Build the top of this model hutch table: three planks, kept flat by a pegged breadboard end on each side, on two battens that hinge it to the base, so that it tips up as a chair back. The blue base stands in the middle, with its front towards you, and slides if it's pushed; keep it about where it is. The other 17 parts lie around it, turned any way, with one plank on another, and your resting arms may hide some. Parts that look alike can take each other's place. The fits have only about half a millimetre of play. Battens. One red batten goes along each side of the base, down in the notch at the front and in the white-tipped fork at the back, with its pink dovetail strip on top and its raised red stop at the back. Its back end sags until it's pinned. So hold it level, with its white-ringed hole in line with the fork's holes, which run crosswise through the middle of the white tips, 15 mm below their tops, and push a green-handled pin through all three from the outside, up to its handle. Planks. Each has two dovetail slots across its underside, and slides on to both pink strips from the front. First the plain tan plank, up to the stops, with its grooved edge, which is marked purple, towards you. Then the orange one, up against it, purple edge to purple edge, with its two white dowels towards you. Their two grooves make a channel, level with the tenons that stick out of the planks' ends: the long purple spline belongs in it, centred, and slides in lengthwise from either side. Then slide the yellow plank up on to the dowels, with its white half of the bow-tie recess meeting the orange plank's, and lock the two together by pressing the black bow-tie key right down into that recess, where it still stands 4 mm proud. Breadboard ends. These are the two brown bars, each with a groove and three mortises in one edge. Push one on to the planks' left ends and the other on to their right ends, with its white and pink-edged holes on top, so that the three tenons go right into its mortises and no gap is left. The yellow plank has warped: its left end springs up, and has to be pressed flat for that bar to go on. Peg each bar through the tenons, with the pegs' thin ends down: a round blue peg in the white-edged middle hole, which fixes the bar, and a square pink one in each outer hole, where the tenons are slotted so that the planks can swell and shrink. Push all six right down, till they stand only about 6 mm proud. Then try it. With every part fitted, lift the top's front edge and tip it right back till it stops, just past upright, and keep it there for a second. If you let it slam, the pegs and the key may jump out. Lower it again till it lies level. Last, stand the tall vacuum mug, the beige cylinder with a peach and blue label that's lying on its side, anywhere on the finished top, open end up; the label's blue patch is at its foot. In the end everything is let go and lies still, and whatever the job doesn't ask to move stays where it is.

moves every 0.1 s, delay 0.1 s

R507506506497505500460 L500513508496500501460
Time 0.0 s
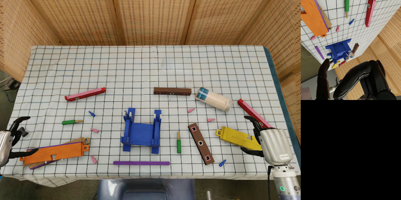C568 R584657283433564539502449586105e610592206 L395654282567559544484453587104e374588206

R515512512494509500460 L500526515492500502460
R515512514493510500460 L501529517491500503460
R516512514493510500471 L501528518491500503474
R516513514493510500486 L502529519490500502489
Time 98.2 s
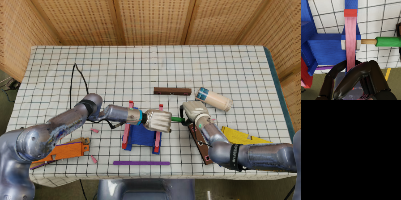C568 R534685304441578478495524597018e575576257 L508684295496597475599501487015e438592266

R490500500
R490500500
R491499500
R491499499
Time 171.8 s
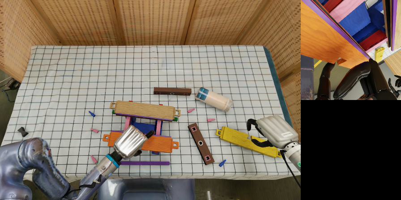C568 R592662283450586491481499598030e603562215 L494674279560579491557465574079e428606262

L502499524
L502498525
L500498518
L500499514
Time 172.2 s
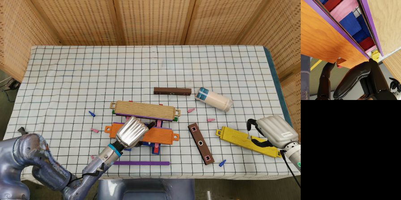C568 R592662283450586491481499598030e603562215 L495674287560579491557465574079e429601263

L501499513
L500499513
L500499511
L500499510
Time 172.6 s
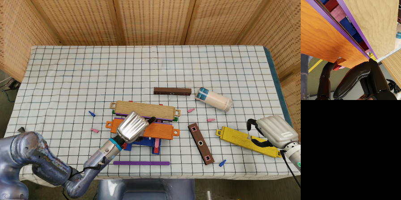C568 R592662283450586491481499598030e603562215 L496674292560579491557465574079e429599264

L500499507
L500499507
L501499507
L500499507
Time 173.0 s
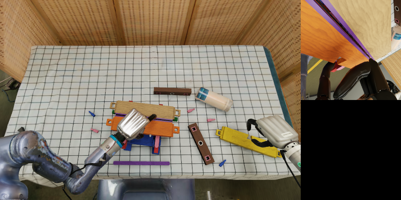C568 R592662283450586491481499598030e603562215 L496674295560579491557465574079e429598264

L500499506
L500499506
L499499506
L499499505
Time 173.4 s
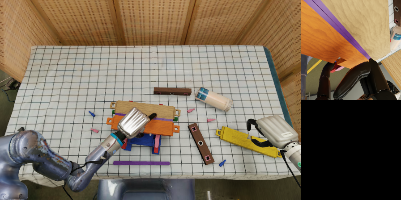C568 R592662283450586491481499598030e603562215 L497674295560579490558465574079e429598264

L499498505
L498498505
L498498505
L498498505
L498498505
L498498505
L498498505
L498498505
L498498505
L498498505
L498498505
L498497500
L497496495
L497496495
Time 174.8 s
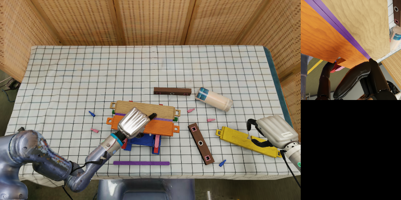C568 R592662283450586491481499598030e603562215 L496673295560580492558464574079e429597264

L498489497
L499479500
L500483502
L500493502
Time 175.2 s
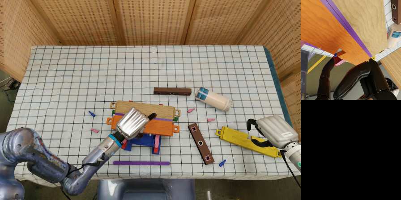C568 R592662283450586491481499598030e603562215 L496669294560579491557465574079e429594265

hold
hold
hold
L492496497499498500460
L485492495498497500460
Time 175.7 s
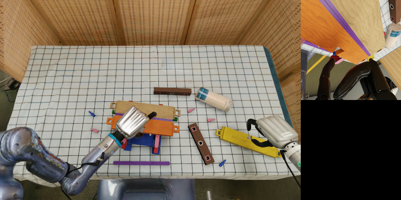C568 R592662283450586491481499598030e603562215 L495667293560579492557465574062e427593265

L473496494497496499475
L466501492497495499494
L465504491497495499500
L466504490496495499500
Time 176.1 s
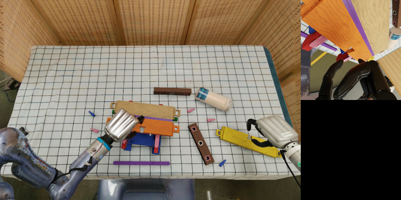C568 R592662283450586491481499598030e603562215 L486666291562578492552467578034e422592264

L464505490496494499500
L463505489496494498500
L477504493497496499500
L477505493497495500500
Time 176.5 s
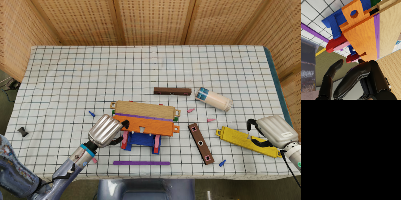C568 R592662283450586491481499598030e603562215 L472668286564576492546470584034e412593260

L472507489496494498500
L464510486494493498500
L477506492497495499500
L481510490496494499500
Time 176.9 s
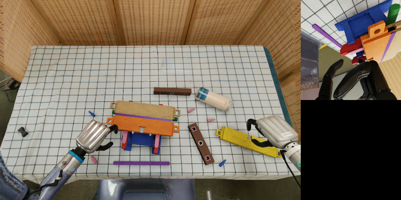C568 R592662283450586491481499598030e603562215 L462671282567574493538474589034e406596256

L479515483494492498500
L476519480493491498500e480516483
L488522479492490497500e486524482
L498527478491488497500
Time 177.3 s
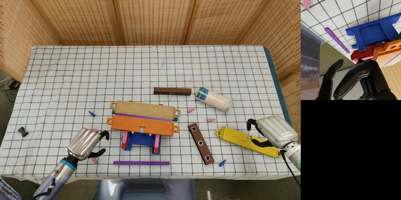C568 R592662283450586491481499598030e603562215 L455677276569572494528480594034e402601252

L504524480492490496500
L512522482493491496500
L518523484494492497500
L523525482494492496500
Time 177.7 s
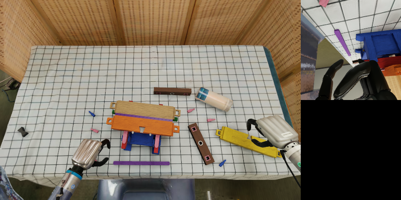C568 R592662283450586491481499598030e603562215 L458688268573568497513491599034e402614246

L514516489496495498500
L514515490497495498500
L515518491497495498500
L518519489496496498500
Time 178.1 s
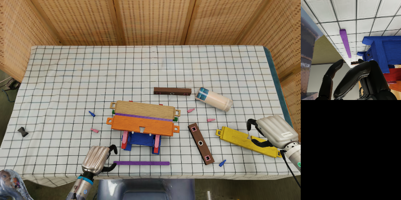C568 R592662283450586491481499598030e603562215 L465695264575566499505496600034e406623242

L514515492497497499500
L510510494498497499500
L505510497
L502510499e497506490
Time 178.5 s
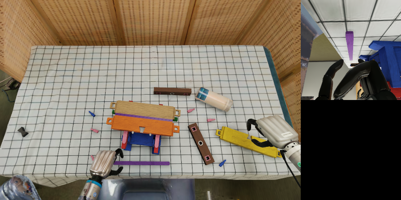C568 R592662283450586491481499598030e603562215 L469700261576565500502498600034e409629238

L501510499e496505490
L501508499
L501507499
L501507499499499499500
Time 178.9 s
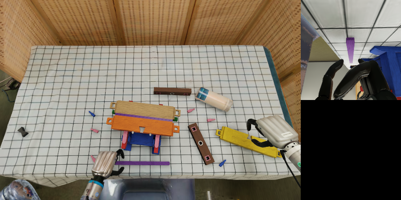C568 R592662283450586491481499598030e603562215 L469703261576565500501498600034e409631236

L501508498
L500506499
L500503499
Le496501495
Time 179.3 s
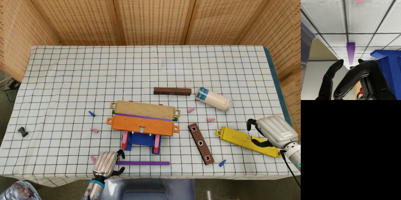C568 R592662283450586491481499598030e603562215 L469705261576565500501499600034e409632235

Le496501495
hold
hold
hold
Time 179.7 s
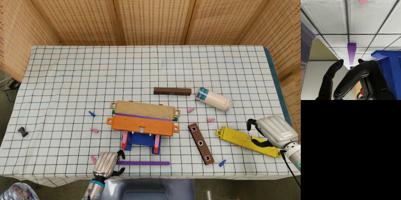C568 R592662283450586491481499598030e603562215 L469706261576564500501500600034e409632234

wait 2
L500505500
L500509500
L501510500
L502509499
L501509498
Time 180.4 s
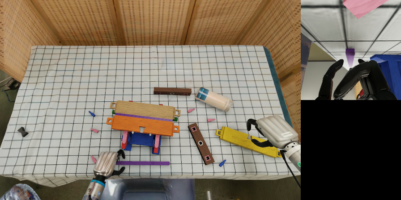C568 R592662283450586491481499598030e603562215 L469709262576565500501499600034e409633233

L501508498e497504491
L501506498e496503490
L501506499
L501507499
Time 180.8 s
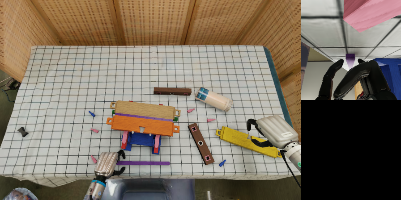C568 R592662283450586491481499598030e603562215 L469710262577564501500498600033e409634231

L501507498
L500506496
L500506497
L500506497
L500505497
L500505497
L500506497
L500506497
L500506497
L500505497
L500505497
L500506497
L500506496
L500504497499501501468
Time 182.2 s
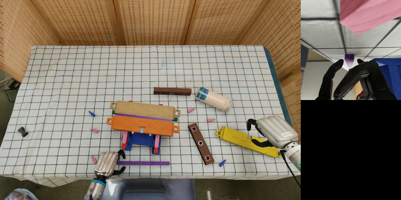C568 R592662283450586491481499598031e603562215 L469710262577564502500498600032e409634230

L499503498499501501468
L500501498499501501491
L500501498499501501491
L500501498499500501491
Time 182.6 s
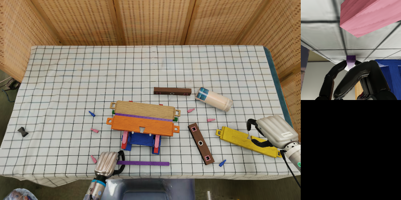C568 R592662283450586491481499598031e603562215 L469711262576565500501498600015e409634230

L500501499
hold
hold
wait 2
R509513500498505500540 L500493499
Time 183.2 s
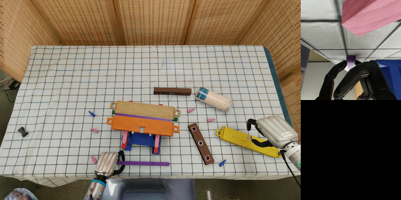C568 R592662283450586491481499598031e603562215 L469711261576565500501499600015e409634231

R517525499497510500540 L500486499
R519528498496511500528 L500481501
R519527498497511501512 L497473504502500498490
R520528498497511501506 L494465505502501497490
